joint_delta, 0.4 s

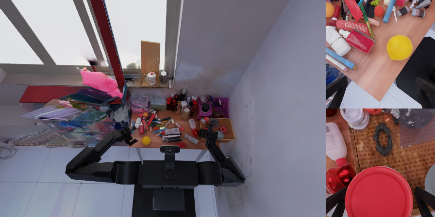R joints -6 41 23 -109 -35 -43 68, 393 -336 101, 49 -11 -86, -22 -98 0, 93. L joints 14 -64 -37 108 55 -22 -44, 340 263 135, 33 -47 -82, -82 -58 0, 98. Camera -155 45 1352, 53 -1 -85, 2 -100 2

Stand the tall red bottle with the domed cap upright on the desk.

R497525499427526468552501 L500500500500500500500501
